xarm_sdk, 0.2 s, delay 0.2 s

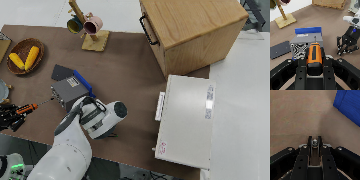R 338 -122 15, -15 69 -71, 98 22 1, 14. L 321 59 272, 70 -48 -53, -59 -80 -6, 26. Camera 254 -572 924, 31 24 -92, 20 -96 -18
right.set_servo_cartesian([338.3, -122.5, 15.2, 179.6, -44.8, 102.8])
right.set_gripper_position(138)
left.set_servo_cartesian([321.3, 59.3, 272.4, -173.2, -57.8, -42.3])
left.set_gripper_position(254)

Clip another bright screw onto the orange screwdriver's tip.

right.set_servo_cartesian([337.5, -121.7, 40.4, 180.1, -44.9, 102.3])
right.set_gripper_position(0)
left.set_servo_cartesian([321.5, 59.3, 271.2, -173.2, -57.7, -42.3])
left.set_gripper_position(0)
